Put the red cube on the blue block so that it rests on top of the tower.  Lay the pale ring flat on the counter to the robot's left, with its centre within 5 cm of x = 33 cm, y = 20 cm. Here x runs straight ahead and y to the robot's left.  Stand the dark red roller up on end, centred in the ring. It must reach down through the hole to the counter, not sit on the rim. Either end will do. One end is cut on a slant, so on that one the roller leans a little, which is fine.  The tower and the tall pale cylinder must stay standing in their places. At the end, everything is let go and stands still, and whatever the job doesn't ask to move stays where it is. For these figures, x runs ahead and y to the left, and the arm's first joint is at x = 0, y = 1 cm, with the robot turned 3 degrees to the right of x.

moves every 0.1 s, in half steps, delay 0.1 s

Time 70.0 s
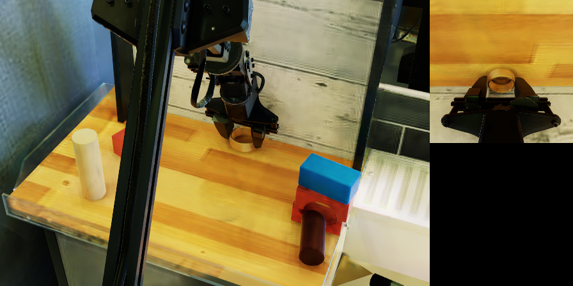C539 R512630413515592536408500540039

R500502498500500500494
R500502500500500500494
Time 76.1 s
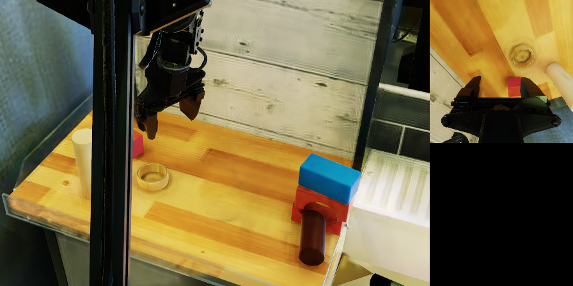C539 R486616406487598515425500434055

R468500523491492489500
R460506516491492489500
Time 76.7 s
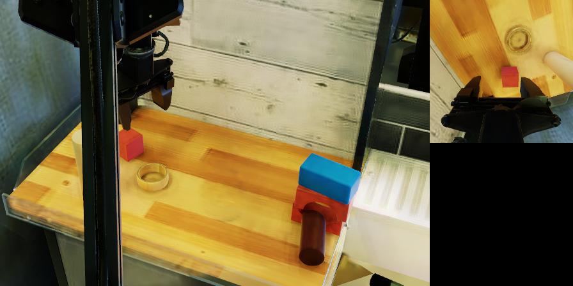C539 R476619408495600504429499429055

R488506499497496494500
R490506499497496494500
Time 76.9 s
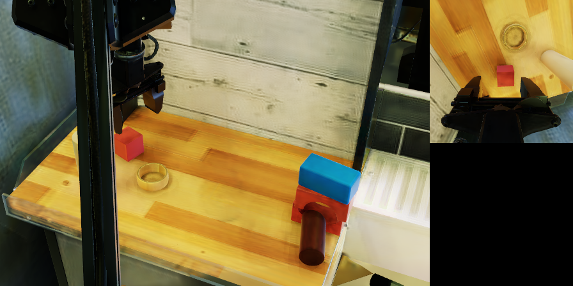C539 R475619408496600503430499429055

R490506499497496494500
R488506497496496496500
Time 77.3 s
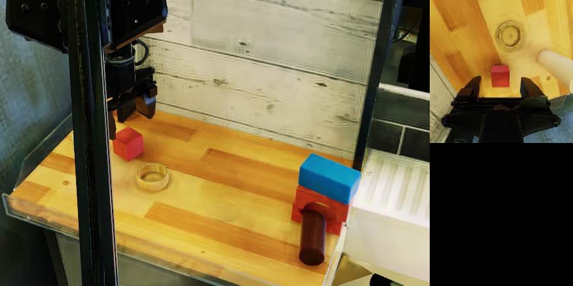C539 R472621407498600500431498428055

R499506506502498496500
R501506506
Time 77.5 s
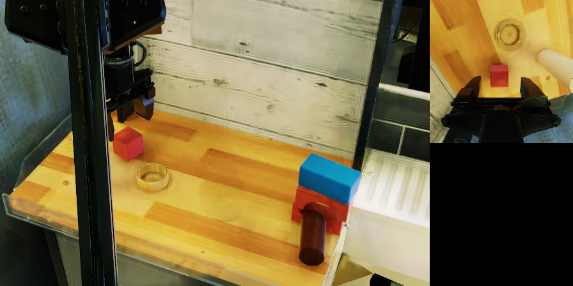C539 R472622407498600499431498428055

R500502504
R502498504
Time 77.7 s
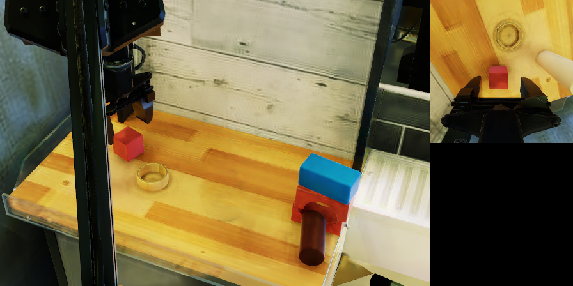C539 R472623407498600499431498427055

R504496504
R504496504
R504496504
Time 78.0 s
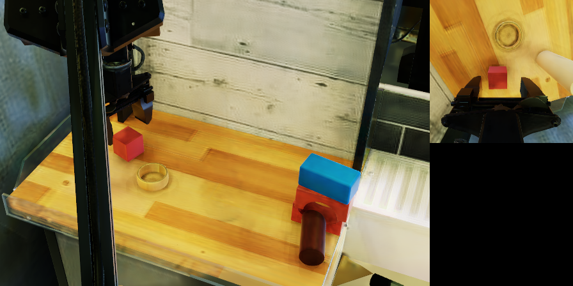C539 R472623407499600499432498427055

R502496504
R502498504
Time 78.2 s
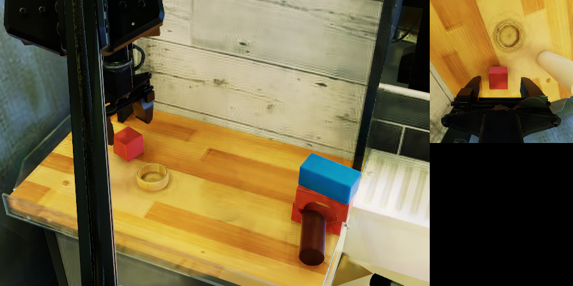C539 R472623407499600499432499427055

hold
hold
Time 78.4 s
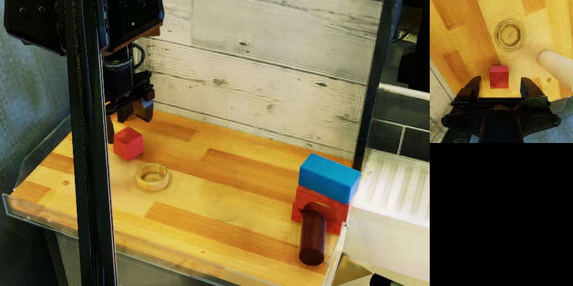C539 R472622407499600500432499427055

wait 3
R500514496
R501528494498500500500
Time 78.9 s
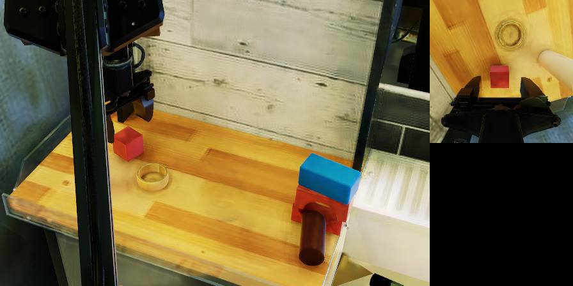C539 R472623408499600501432500427055

R503530494
R501528492
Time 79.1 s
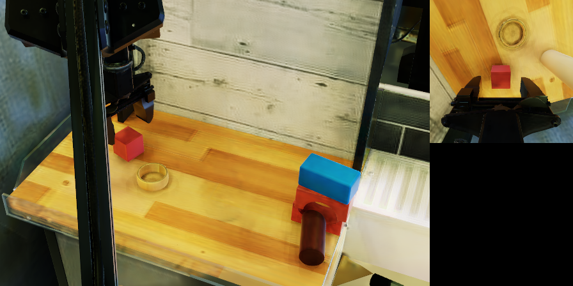C539 R472626408499600501432500427055

R501522494496500500500
R501514494
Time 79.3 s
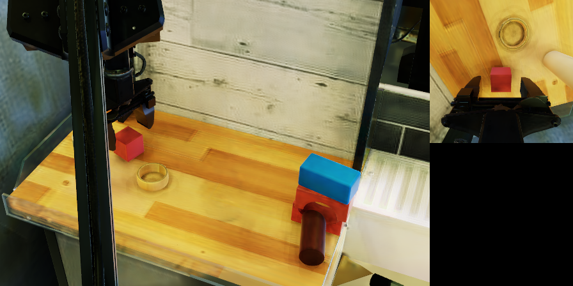C539 R472627408499600501432500427055

R503518494
R500516496
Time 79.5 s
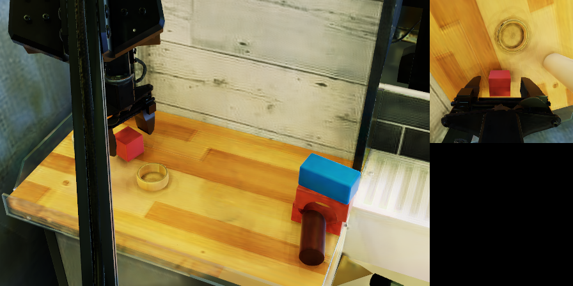C539 R472629407499600499432499427055

R500518496
R500518496
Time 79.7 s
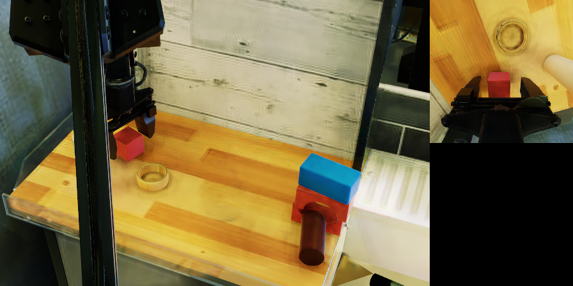C539 R472630407500600499432499427055

R500512496500500500460
R500506498500500500460
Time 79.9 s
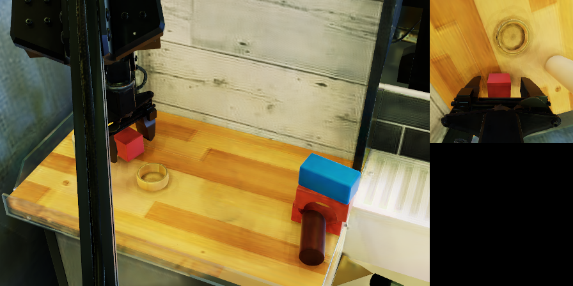C539 R472631407499600499432499427042

R502502498500500500460
R502502498500500500472
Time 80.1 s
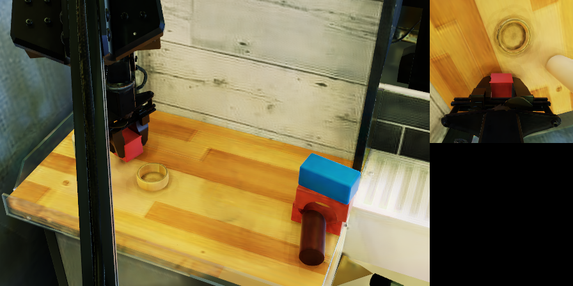C539 R472631407499600500432499427029

R500502498500500500472
R500502496498500500472
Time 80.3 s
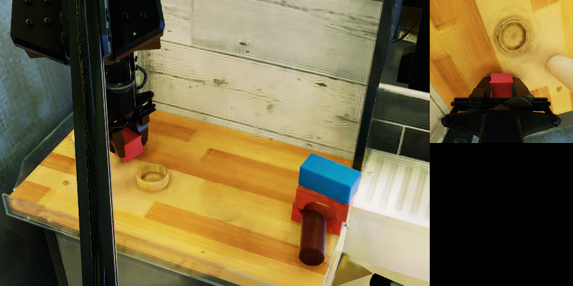C539 R472631408499600500432500427029

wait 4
R500482500
R498460502502500500490
R508460501502506500490
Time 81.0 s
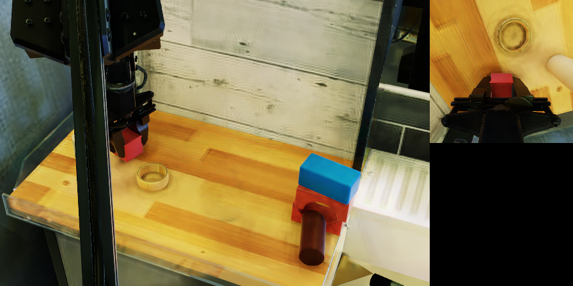C539 R472630407500600499432499427029

R516468500502512500490
R533460489502526500490
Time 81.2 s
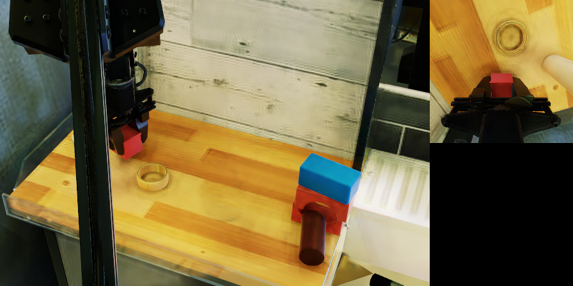C539 R472627406500600499428499430029

R546448478500536500490
R562444478504540500490
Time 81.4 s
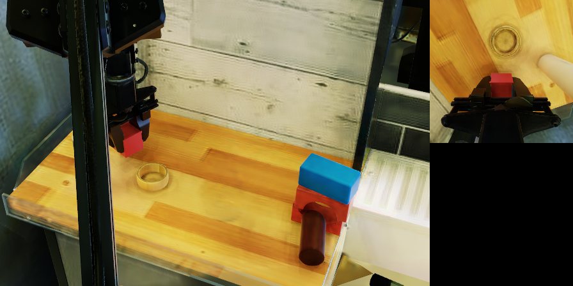C539 R476623403500600498420499440029

R570446479506542501490
R571452475504540500490
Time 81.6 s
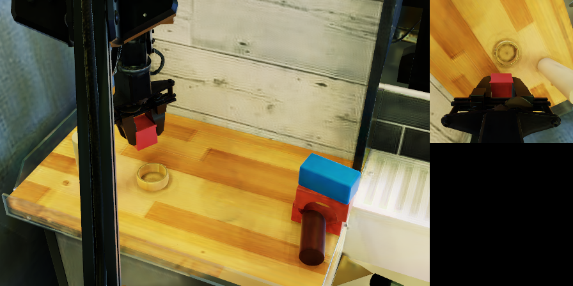C539 R483619400500600498412499452029

R569454472504540498490
R548468482504526498490
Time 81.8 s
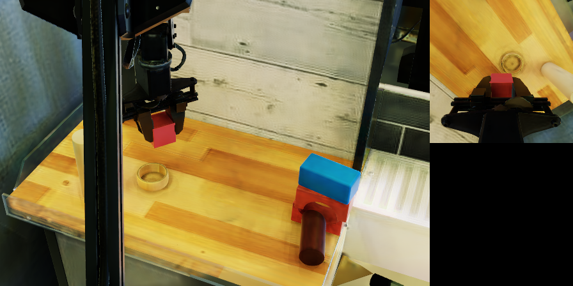C539 R488616397500600498407499463029

R548468482504526500490
R557466475504534500490
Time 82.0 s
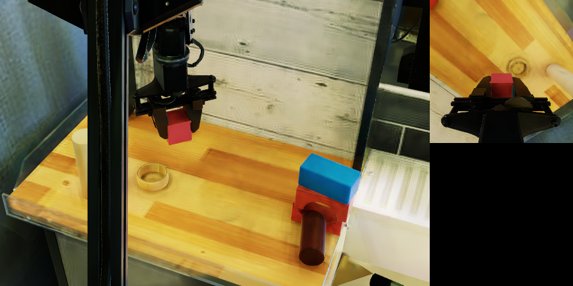C539 R491615396500600498405499468029

R546474482504526500490
R550472481504528500490
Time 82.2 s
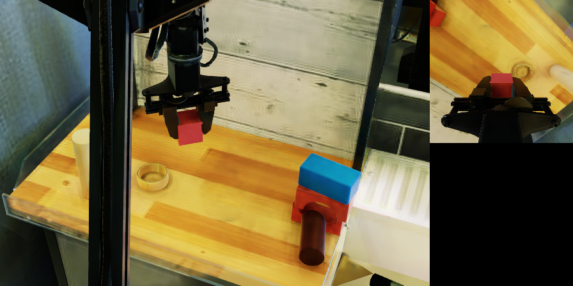C539 R497612393500600498402500480029

R555470471500534500490
R544474478500526500490
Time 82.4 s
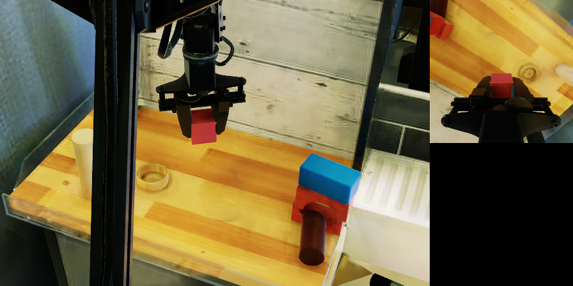C539 R501610391500600499401500490029

R550474477502528500490
R559472467500536500490
